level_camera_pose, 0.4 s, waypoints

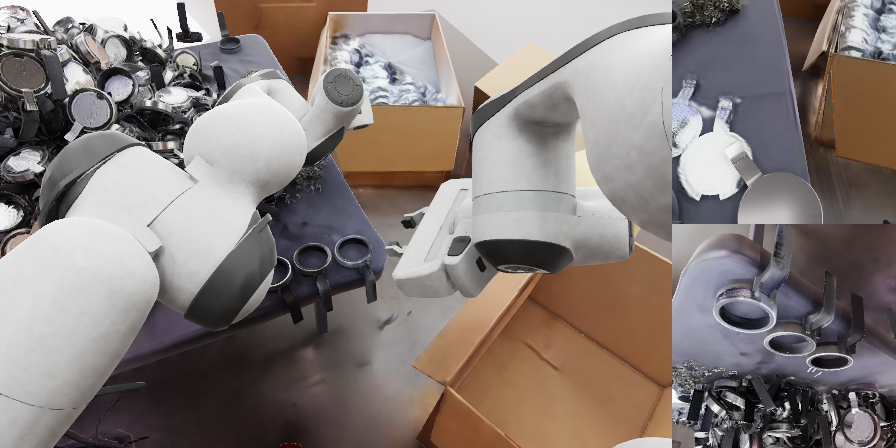R 94 511 387, -72 57 39, -48 0 -88, 44. L -41 628 766, -18 80 58, 96 2 27, 76. Camera 696, -1 78 62, 100 1 0
R524628347428557539452500412044 L490657441482580558596502527076

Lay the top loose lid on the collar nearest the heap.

R523628347429558539452500412045 L488664450482578560596502527077
